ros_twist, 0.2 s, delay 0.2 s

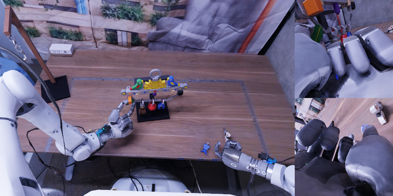R 383 -314 59, 93 3 -36, 3 -100 -1, 28, tips -50 -146 239, -46 -179 238, -19 -135 143, 4 -133 146, 21 -137 140. L 505 115 172, 56 -53 64, 11 -72 -69, 21, tips -78 151 215, -80 184 217, -35 141 113, -14 141 110, 7 145 107. Camera 30 10 881, 58 4 -81, 6 -100 0

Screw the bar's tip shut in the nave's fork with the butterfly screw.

right_twist: {linear: {x: 0.026, y: -0.036, z: -0.025}, angular: {x: 0.01, y: -0.03, z: -0.04}}
right_gripper: {position: 0.029}
right_thumb: {thumb_x: 0.000, thumb_y: 0.000, thumb_z: 0.000}
right_index: {index_x: 0.000, index_y: 0.000, index_z: 0.000}
right_middle: {middle_x: 0.000, middle_y: 0.000, middle_z: 0.000}
right_ring: {ring_x: 0.000, ring_y: 0.000, ring_z: 0.000}
right_little: {little_x: 0.000, little_y: 0.000, little_z: 0.000}
left_twist: {linear: {x: 0.000, y: 0.000, z: 0.000}, angular: {x: 0.00, y: 0.00, z: 0.00}}
left_gripper: {position: 0.000}
left_thumb: {thumb_x: 0.000, thumb_y: 0.000, thumb_z: 0.000}
left_index: {index_x: 0.000, index_y: 0.000, index_z: 0.000}
left_middle: {middle_x: 0.000, middle_y: 0.000, middle_z: 0.000}
left_ring: {ring_x: 0.000, ring_y: 0.000, ring_z: 0.000}
left_little: {little_x: 0.000, little_y: 0.000, little_z: 0.000}
